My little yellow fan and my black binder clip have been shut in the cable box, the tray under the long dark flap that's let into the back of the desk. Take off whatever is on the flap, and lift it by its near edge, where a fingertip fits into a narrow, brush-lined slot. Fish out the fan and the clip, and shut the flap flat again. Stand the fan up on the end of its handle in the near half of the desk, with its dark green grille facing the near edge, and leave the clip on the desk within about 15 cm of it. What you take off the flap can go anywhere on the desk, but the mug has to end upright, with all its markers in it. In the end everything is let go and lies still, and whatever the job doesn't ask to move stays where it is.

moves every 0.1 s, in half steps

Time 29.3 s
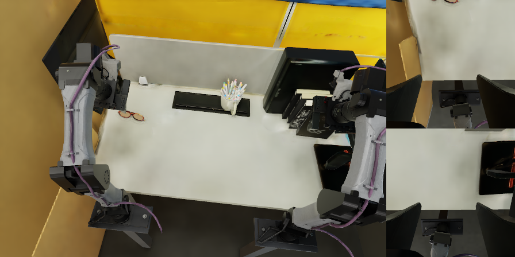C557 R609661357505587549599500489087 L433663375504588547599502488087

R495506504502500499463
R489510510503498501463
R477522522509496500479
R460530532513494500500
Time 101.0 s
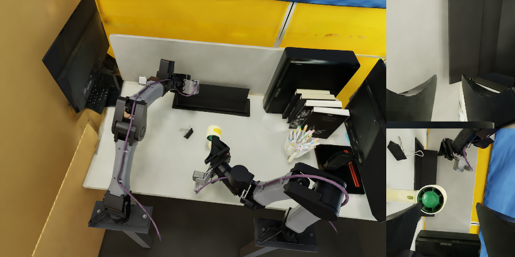C557 R520698362442506581493400502087 L493713455562557555492574433028

L503502525500500500461
L504510540500500500483
L502518546
L503532547
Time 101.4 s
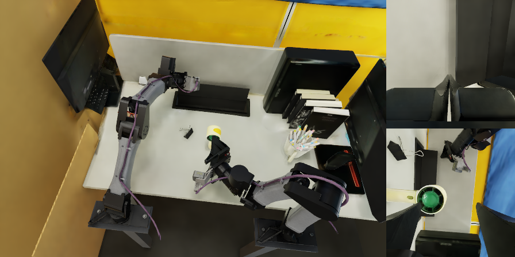C557 R520698362442506581493400502087 L494714461562557555492574433000

L502542546
L503542534
L500538524
L502520513
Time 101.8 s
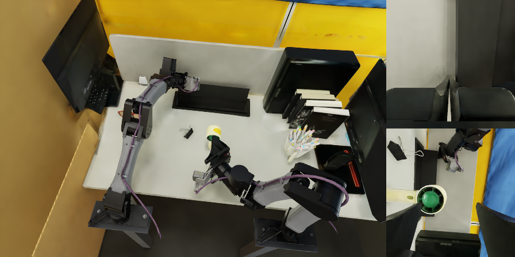C557 R520698362442506581493400502087 L495721468562556555491574433000

L500512504
L497508490
L498508481496500500500
L493510463490500503500
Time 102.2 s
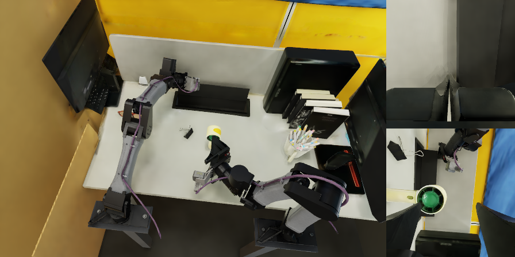C557 R520698362442506581493400502087 L495721468562555556491575435000

L491510444484498503500
L489518430479498503500
L490524423477496502500
L491536420477496502500
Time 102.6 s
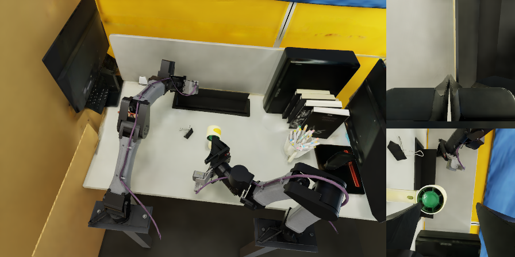C557 R520698362442506581493400502087 L493721460562560551490571430000

L492544422475496503500
L493548430477496502500
L496540440479496501500
L497522453482496500500
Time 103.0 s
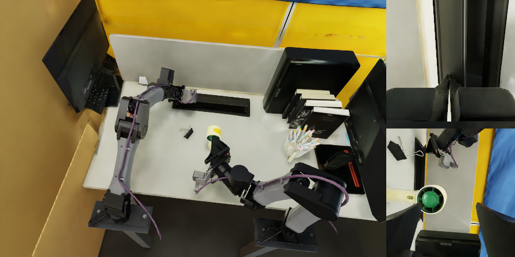C557 R520698362442506581493400502087 L490733450560568543488560421000

L500510462485496501500
L504496471490496498500
L505498478492496497500
L505502478490498498500
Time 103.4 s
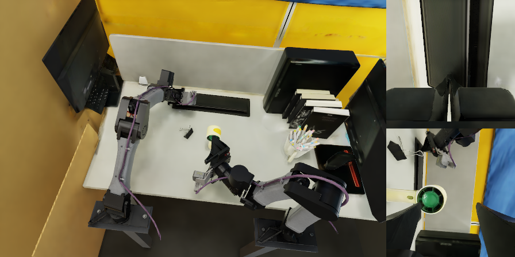C557 R520698362442506581493400502087 L490735447559570540489556418000

L506504480491498500500
L507506481491498500500
L508508485495498498500
L507512488493498499500
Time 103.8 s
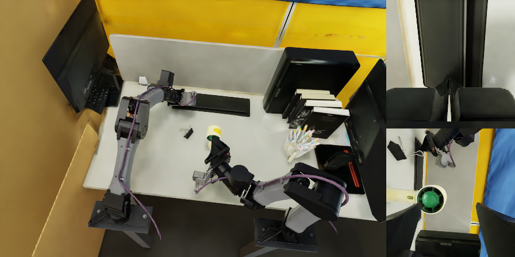C557 R520698362442506581493400502087 L489736446558572538489554416000

L507518488493498499500
L509522487495498498500
L507522488495498498500
L507522488493498499500
L507524483493498499500
L508522485493498499500
L508522485493498499500
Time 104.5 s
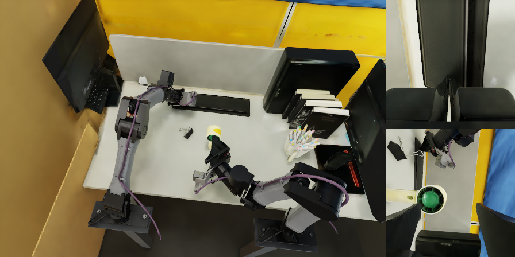C557 R520698362442506581493400502087 L489736446559571539489554417000

L508522485493498499500
L506522484493500499500
L506522484494500501500
L506522484494500501500
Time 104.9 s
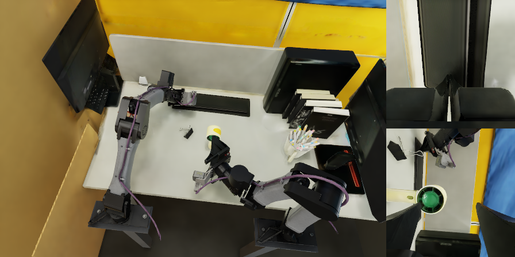C557 R520698362442506581493400502087 L490736447559570539490555417000

L503520483492500502500
L503520483492500502500
L503520483492500502500
L501520484492500502500
L502518486494500501500
L502518486494500501500
L502518486492500502500
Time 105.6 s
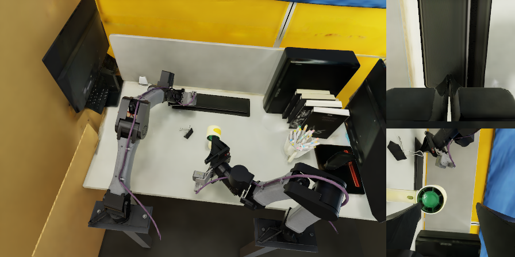C557 R520698362442506581493400502087 L490736447559570540490555417000

L502518486492500502500
L502518486494500501500
L502518486494500501500
L502518486492500502500
L502518486492500502500
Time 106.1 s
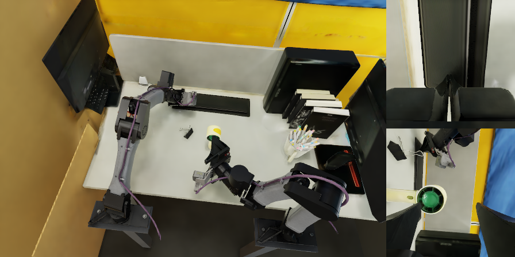C557 R520698362442506581493400502087 L490736447559570540490555417000

L503518488492500502500
L502518486492500502500
L503500483492500502540
L502484481492500502540
L500444473492500502540
L495412471494500501523
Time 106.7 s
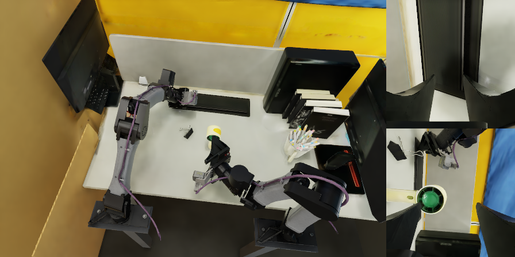C557 R520698362442506581493400502087 L491734444559572537489552415043

L494388483500500500517
L497368490505500497507
L503370525522500494500
L504364545531498492500
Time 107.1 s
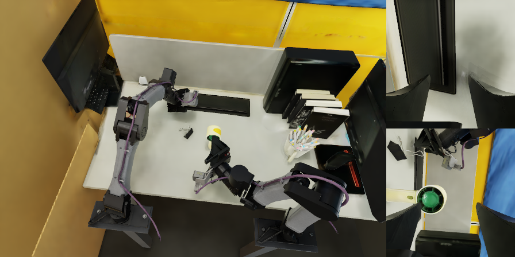C557 R520698362442506581493400502087 L490732435556579526488538409060

L501372548533498491500
L500380547531500492500
L499384545531500492500
L499384545531500492500
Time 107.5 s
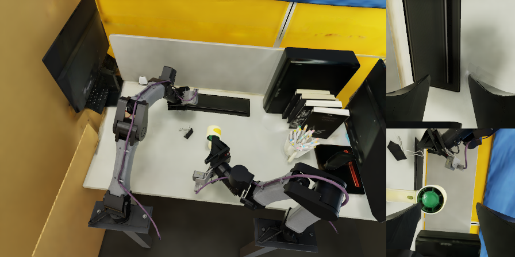C557 R520698362442506581493400502087 L490730436556578527488540409060

L499396540528500493500
L500424529521502497500
L498466514511502499500
L495502504
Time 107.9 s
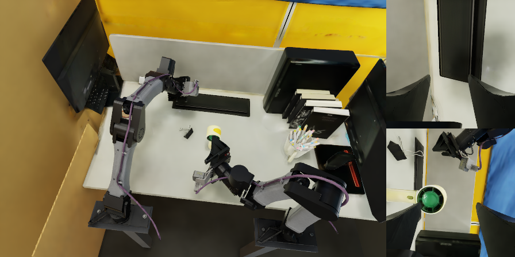C557 R520698362442506581493400502087 L492715441559572537490552415060

L494514501
L496514500
L496514500
L496514500
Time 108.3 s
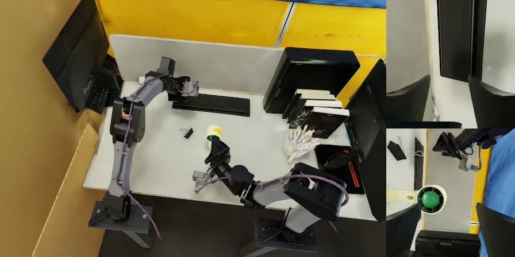C557 R520698362442506581493400502087 L492715441559572537489552415060

L496514500
L496514500
L497514499
L499514498
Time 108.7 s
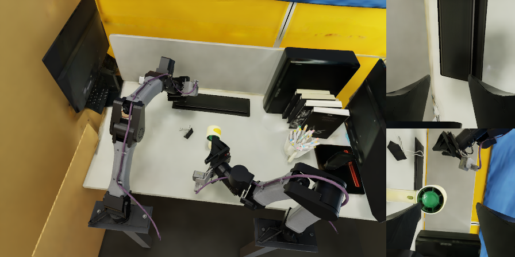C557 R520698362442506581493400502087 L491715441559572537489552415060

L499514498
L499512498
L499512498
L499510498
L499508498
L499504498
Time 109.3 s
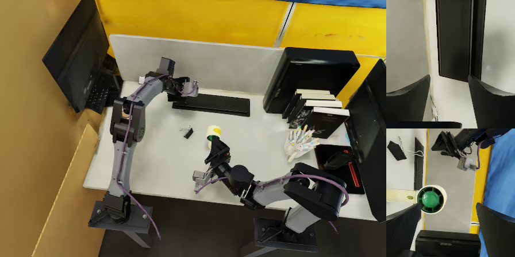C557 R520698362442506581493400502087 L491716441559572536489552415060

hold
hold
hold
hold
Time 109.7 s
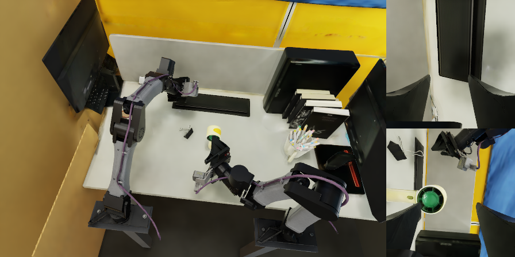C557 R520698362442506581493400502087 L491716441559572536489552415060

hold
hold
hold
hold
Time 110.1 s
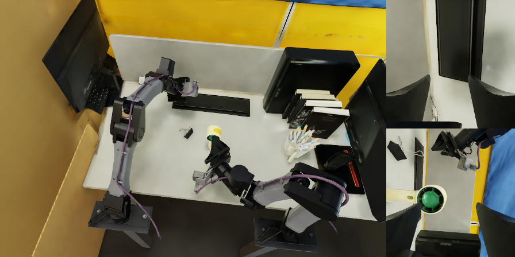C557 R520698362442506581493400502087 L491716441559572536489552415060

done
